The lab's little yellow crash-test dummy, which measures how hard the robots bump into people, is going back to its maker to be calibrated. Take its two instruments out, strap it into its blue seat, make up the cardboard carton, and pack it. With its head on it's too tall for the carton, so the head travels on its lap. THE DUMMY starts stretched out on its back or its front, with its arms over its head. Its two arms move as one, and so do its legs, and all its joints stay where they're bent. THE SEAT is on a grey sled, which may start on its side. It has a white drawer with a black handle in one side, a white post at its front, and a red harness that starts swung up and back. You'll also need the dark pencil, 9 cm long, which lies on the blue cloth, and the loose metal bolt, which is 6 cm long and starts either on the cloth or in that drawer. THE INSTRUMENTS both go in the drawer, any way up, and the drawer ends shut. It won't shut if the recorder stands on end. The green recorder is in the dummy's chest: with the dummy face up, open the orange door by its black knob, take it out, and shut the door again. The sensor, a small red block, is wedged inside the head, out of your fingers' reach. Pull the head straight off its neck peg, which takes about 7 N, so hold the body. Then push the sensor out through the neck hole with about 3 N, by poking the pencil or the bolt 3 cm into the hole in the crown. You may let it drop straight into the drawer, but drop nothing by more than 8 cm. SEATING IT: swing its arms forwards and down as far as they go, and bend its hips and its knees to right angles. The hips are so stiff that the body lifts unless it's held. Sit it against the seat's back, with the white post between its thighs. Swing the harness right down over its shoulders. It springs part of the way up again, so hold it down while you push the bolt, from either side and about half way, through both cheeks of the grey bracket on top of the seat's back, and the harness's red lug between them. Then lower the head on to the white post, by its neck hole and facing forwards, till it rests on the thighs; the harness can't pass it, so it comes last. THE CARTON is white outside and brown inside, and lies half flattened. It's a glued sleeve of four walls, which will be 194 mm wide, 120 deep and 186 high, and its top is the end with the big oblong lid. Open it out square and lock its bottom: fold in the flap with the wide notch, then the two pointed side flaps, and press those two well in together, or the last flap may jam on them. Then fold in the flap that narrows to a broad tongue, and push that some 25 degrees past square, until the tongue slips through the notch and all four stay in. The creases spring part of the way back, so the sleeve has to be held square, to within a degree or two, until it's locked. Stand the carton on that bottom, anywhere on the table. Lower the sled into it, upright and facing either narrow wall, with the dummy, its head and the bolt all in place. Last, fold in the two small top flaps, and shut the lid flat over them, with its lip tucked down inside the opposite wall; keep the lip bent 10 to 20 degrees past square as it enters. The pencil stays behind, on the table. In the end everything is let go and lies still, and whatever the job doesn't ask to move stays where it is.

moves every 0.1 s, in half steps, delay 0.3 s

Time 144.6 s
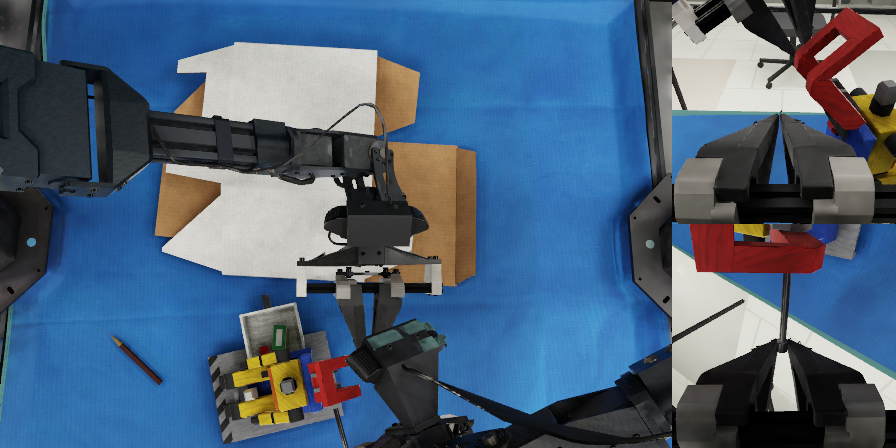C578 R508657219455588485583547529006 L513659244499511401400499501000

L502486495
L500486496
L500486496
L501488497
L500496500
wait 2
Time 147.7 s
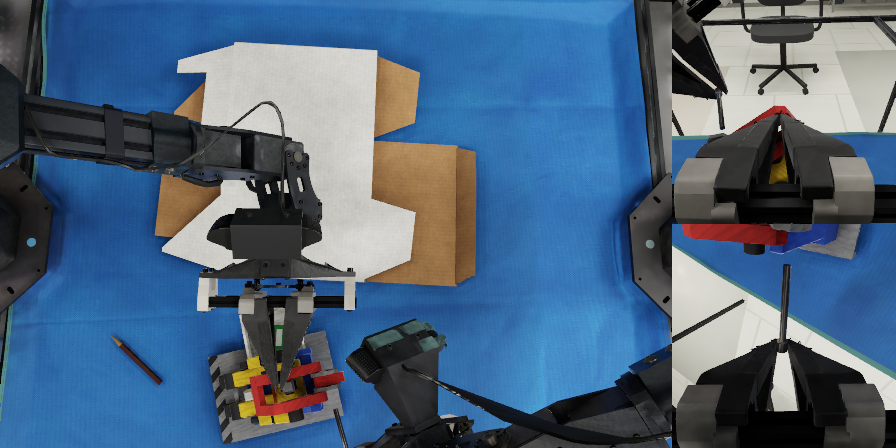C578 R508657219455588485583547529006 L490650240499511401400504502000

L495538503501500506500
L494538501502500508500
L496534502502500508500
L496534502502502508500
L496534502502502508500
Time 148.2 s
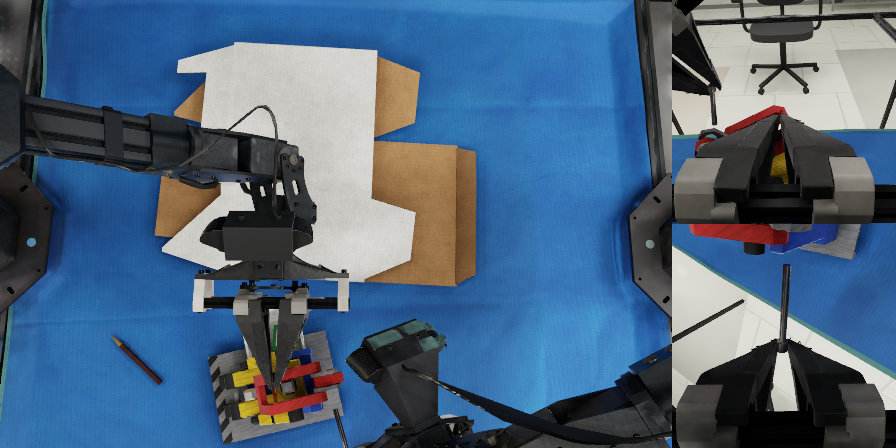C578 R508657219455588485583547529006 L489651240499511401400505502000

L496534502503502510500
L496534502503500510500
L496534502503500510500
L496534502503500510500
L495534503503502510500
L496534502503502510500
L496534502503502510500
L495534503503502510500
L496532502504502509500
L496534502504502509500
L496534502504502509500
L495536503504502509500
L496534502504502509500
L496534502504502509500
L496534502504502509500
L496534502504502509500
L496534502504502509500
L496534502504502509500
L496534502504502509500
L496532502504502509500
L495536503504502509500
L496532502504502509500
L497514504504502509500
L497496504504502509500
L499480512505502506500
L503470521504500505500
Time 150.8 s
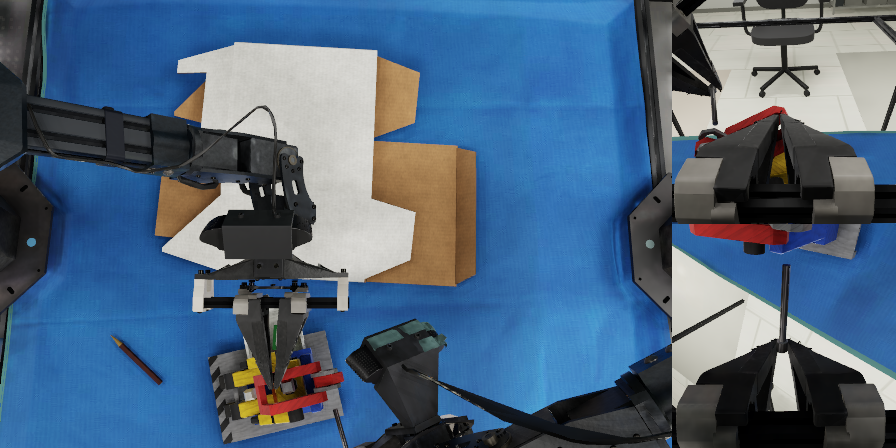C578 R508657219455588485583547529006 L489651240499510401400504502000

L505488547510500502500
L507512570516498501500
L511546568523498502500
L511570555528496502500
L508558530521498503500
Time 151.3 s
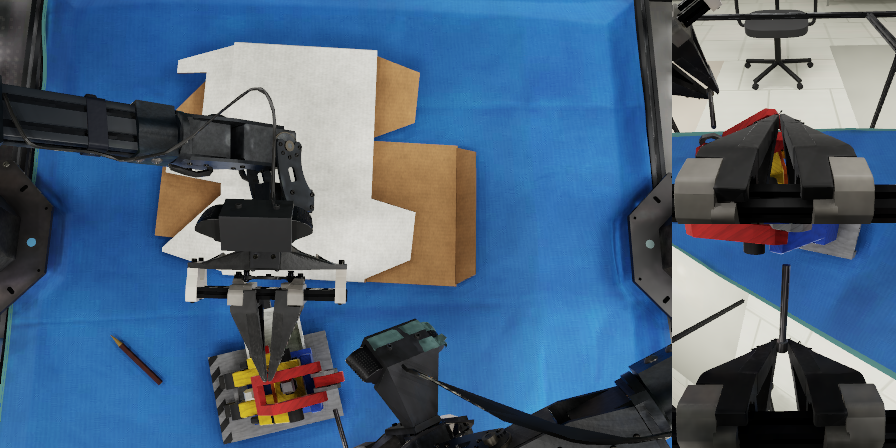C578 R508657219455588485583547529006 L488648245497517401400502503000

L508570516520498504500
L510586511521500503500
L508582507520500504500
L504578505518500505500
L505570502516500506500
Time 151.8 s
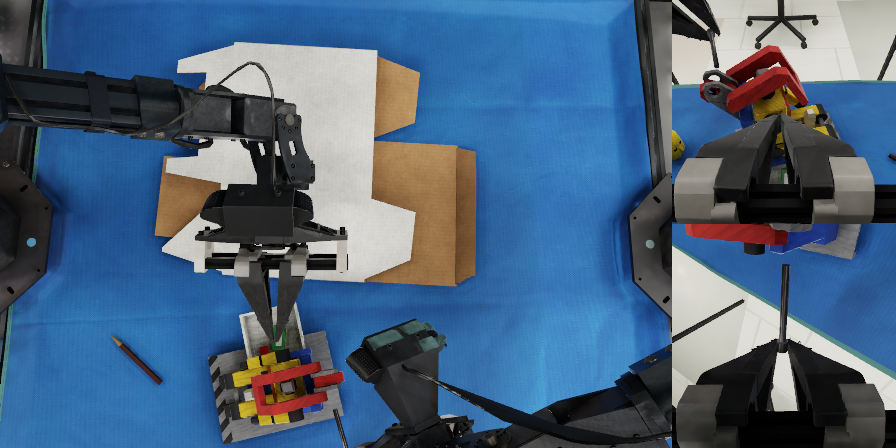C578 R508657219455588485583547529006 L490659252499534406400503502000

L503568501514500506500
L500560500512500506500
L500552500509500505500
L497542495504502505500
L496540491503502507500
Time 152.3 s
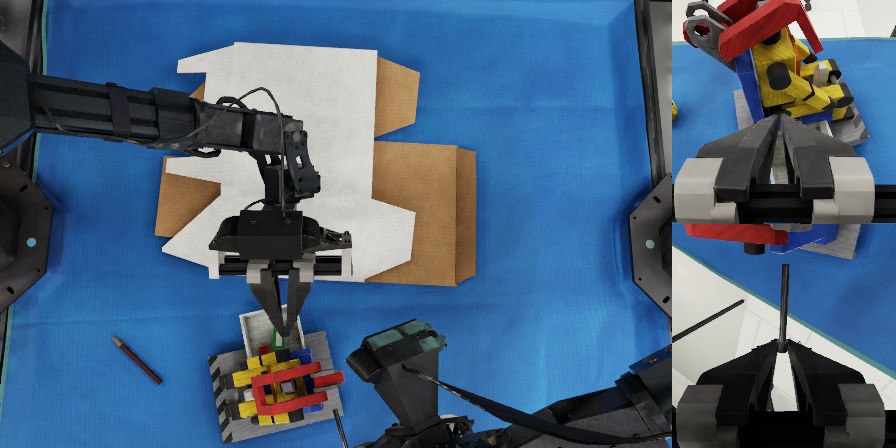C578 R508657219455588485583547529006 L491670253500545411400503501000

L494536487503500505500
L496532487503500505500
L494532487501500506500
L494532487501500506500
L496528491501500506500
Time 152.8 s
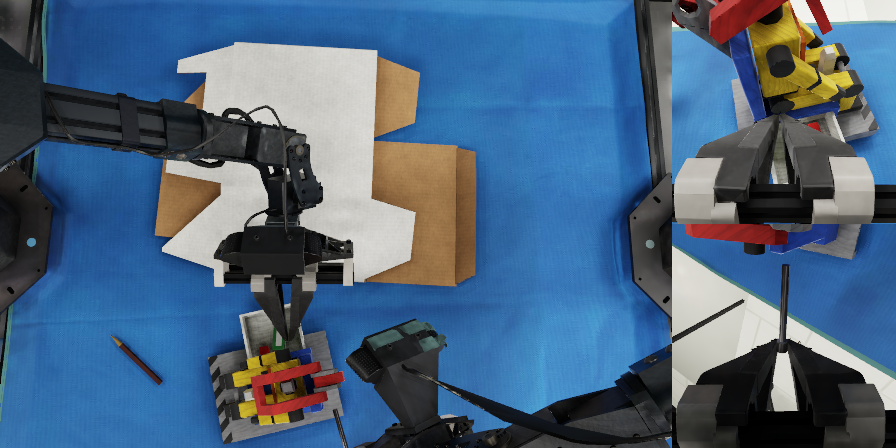C578 R508657219455588485583547529006 L492674252500548412400504502000

L495524494499500507500
L494522496499500507500
L496520500499500507500
L493520499499500507500
L493520499499500507500
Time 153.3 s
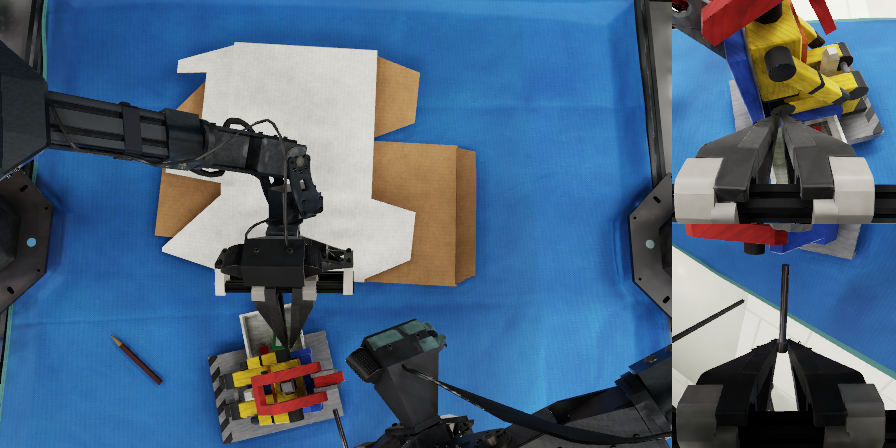C578 R508657219455588485583547529006 L492676250500549413400504502000

L496514500
L497508499
L500506500
L500504500
hold
hold
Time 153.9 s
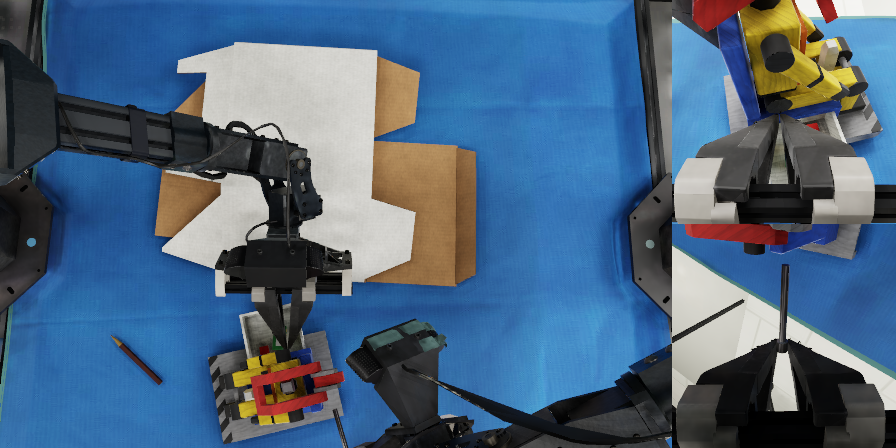C578 R508657219455588485583547529006 L491678250499548412400501502000

hold
L499506494
L500508491
L499508489
L498508487
L499508485
L498506487
L498502487
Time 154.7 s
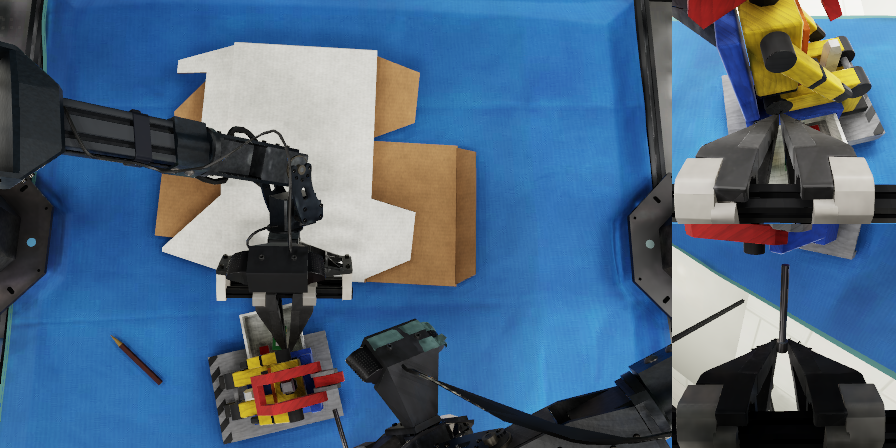C578 R508657219455588485583547529006 L491680248499548412400501502000

L499502489
L500502491
L499502494
L497500495
hold
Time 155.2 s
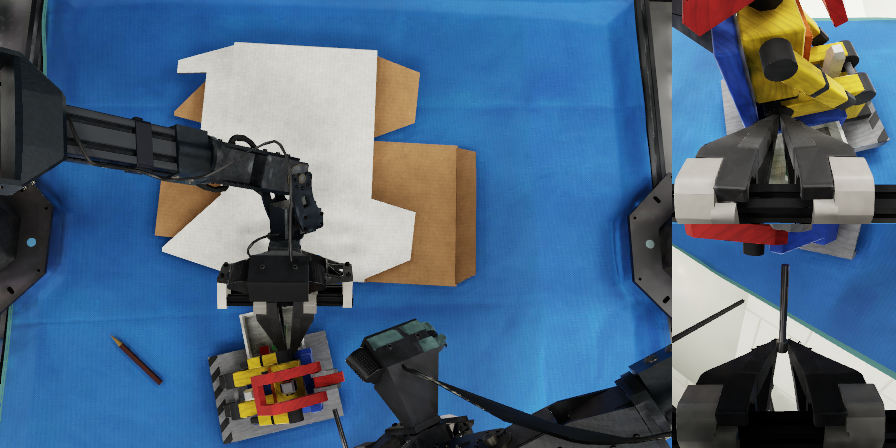C578 R508657219455588485583547529006 L491680246499548412400501501000

hold
L500500496
L499502494
L497502495
hold
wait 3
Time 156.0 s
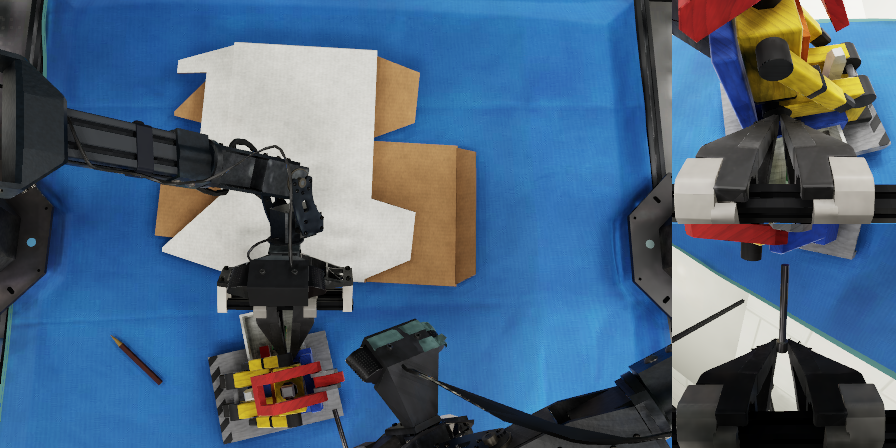C578 R508657219455588485583547529006 L491680245499548412400501502000

L501480520
L500460538
L498420537493498499500
L500386538490492498500
L497368526488490497500
L493362517485490496500
L493386490489492496500
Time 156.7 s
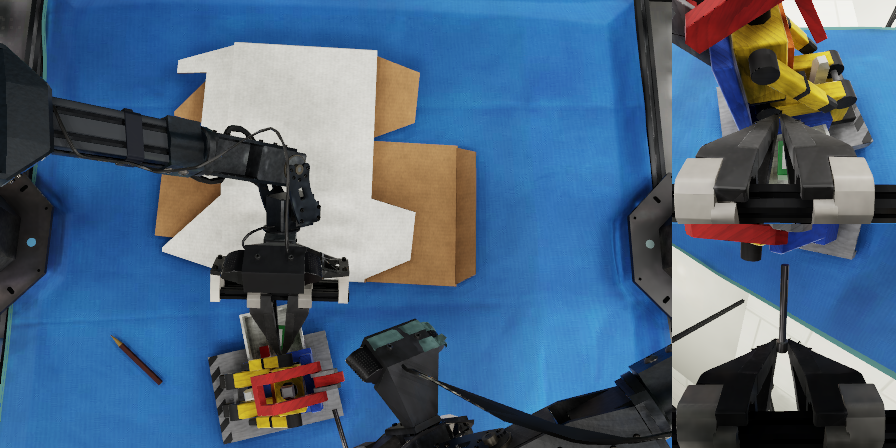C578 R508657219455588485583547529006 L489671249498545411400500502000

L496408469492494497500
L497446470
L498474483
L504488498
L505490506
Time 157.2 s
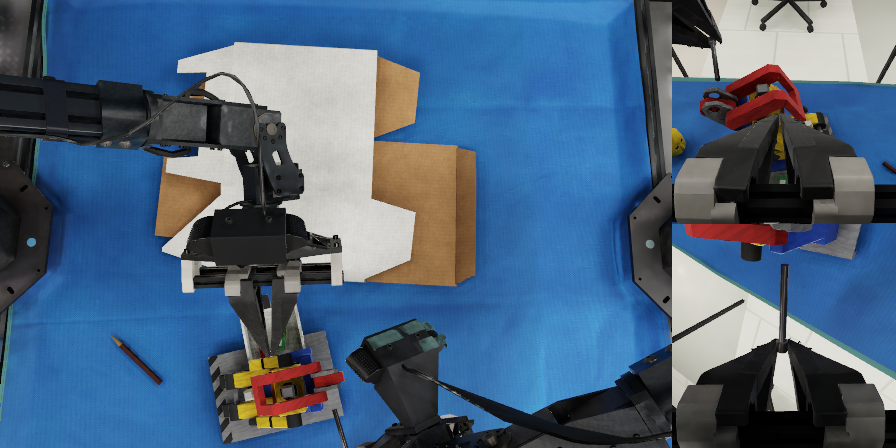C578 R508657219455588485583547529006 L488650245502538408400501498000

L505492506
L505492506
L503494507
L503496505
L503498505
